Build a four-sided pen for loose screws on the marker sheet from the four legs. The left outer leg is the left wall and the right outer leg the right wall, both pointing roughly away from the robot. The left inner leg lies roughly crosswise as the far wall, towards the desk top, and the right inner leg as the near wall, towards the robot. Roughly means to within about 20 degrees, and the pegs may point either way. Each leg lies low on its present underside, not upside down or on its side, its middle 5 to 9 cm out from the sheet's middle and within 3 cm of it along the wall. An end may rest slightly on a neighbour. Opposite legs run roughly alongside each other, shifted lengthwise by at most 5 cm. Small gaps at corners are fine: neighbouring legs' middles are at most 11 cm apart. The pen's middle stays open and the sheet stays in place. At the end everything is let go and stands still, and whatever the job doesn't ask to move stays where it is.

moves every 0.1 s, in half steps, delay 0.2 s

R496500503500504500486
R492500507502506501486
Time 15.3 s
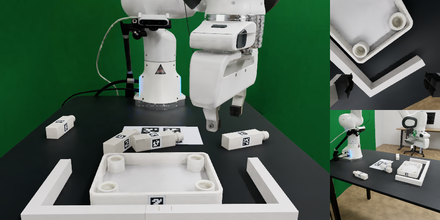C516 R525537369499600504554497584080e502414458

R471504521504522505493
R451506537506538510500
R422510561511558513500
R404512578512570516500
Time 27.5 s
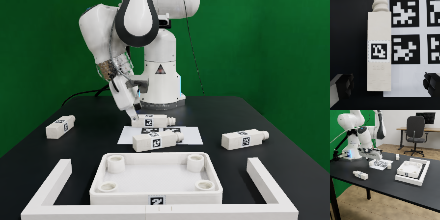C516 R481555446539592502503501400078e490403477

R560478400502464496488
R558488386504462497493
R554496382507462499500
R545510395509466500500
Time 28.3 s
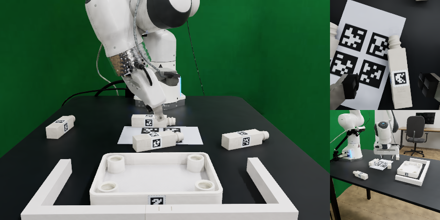C516 R495551417539591511535496406067e493406472

R502522496506494501500
R498508499504494502500
hold
R500492500
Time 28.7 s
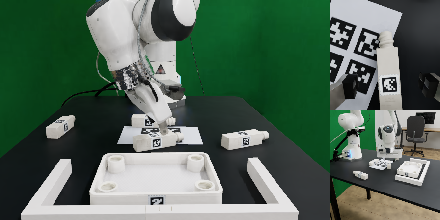C516 R495556415539591515537499407067e494409465

R500492500
R499492502
R499492502
R499492502
R499492502
R499492502
R499492502
R499492502
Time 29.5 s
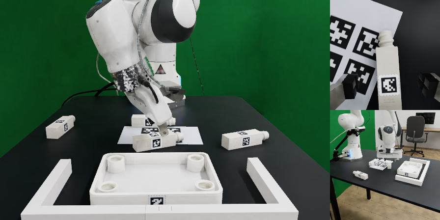C516 R495556415538591515538499408067e494410465

R500492500
R502492501
R502492501
R501492503
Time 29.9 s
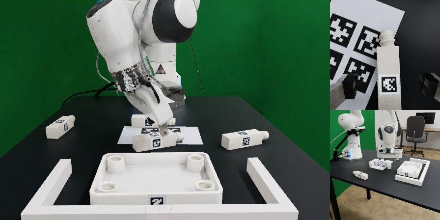C516 R495556415538591516540499408067e494410465

R499492502
R499492502
R499492502
R499492502
R501492503
R501492503
R502494501
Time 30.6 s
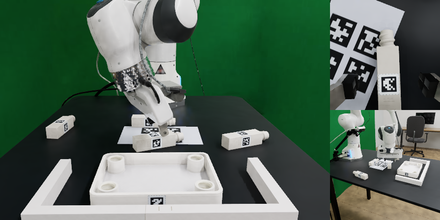C516 R495556415537591516540500408067e494410465

R503494504
R503494504
R501494503
R501494503
R501494503
R504500502
R504508502
R504520500
R504532500501498498500
R504544500
R505554498
R505558496
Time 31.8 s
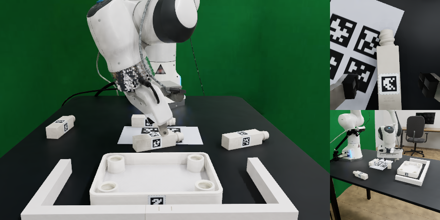C516 R495557415537591516540500408067e494410464

R504556493
R504550493
R502542492
R502534492
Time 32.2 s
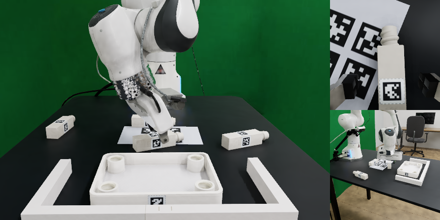C516 R495562416536591518541502409067e494413460

R502528492
R503524495
R503522495
R502520496496502498460
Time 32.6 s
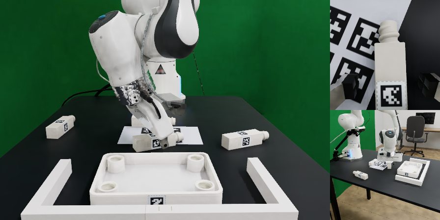C516 R495563415536591518541502409067e494414458

R502520496496502498460
R502520496496502498460
R504520497497502496467
R504520497497502496472
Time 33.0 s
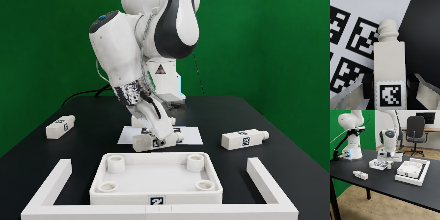C516 R495563415536591518541502409030e494414458

R503520499497500496472
R503520499499500497472
R503520499
R503520499
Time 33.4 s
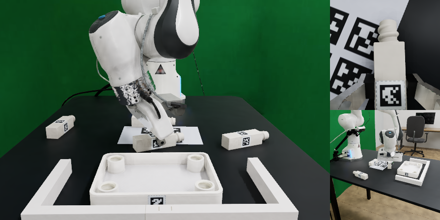C516 R496563415537591517540501408030e494414458

R503520499
R503520499
R502520501
R502520501
R502520501
R502520501
R502512501
R502502501
R502474501
R502446501
R504434500498506499490
R507426504498514499490
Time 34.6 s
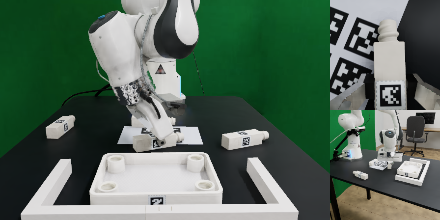C516 R496563415537591517540501408030e494413459

R513438514500530500490
R520456526502542501490
R526470532503552499490
R529480531500556500490
